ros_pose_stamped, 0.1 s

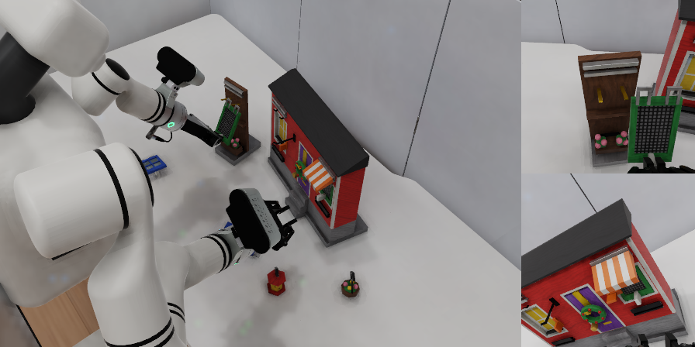R 344 -112 142, 86 21 -46, -5 -87 -50, 22. L 371 150 121, 64 5 -77, 6 -100 -1, 6. Camera -104 -627 989, 41 54 -73, 80 -60 0
right_pose: {position: {x: 0.3439, y: -0.1117, z: 0.1417}, orientation: {x: -0.841, y: 0.151, z: -0.475, w: 0.211}}
right_gripper: {position: 0.0219}
left_pose: {position: {x: 0.3709, y: 0.1497, z: 0.1207}, orientation: {x: -0.940, y: -0.024, z: -0.339, w: 0.016}}
left_gripper: {position: 0.0057}

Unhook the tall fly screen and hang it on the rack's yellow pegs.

right_pose: {position: {x: 0.3437, y: -0.1116, z: 0.1417}, orientation: {x: -0.841, y: 0.151, z: -0.475, w: 0.211}}
right_gripper: {position: 0.0218}
left_pose: {position: {x: 0.3673, y: 0.1649, z: 0.1164}, orientation: {x: -0.939, y: -0.045, z: -0.342, w: 0.020}}
left_gripper: {position: 0.0019}
